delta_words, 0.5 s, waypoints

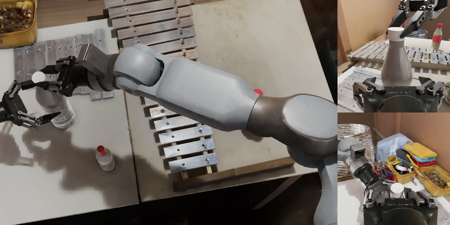R -309 899 450, -84 50 20, 22 -1 97, 31. L -306 1008 450, 79 38 48, 52 0 -86, 101. Camera 1153, 0 93 37, 100 0 0

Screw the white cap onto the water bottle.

R right 1 down 2 close 31 L right 0 close 52
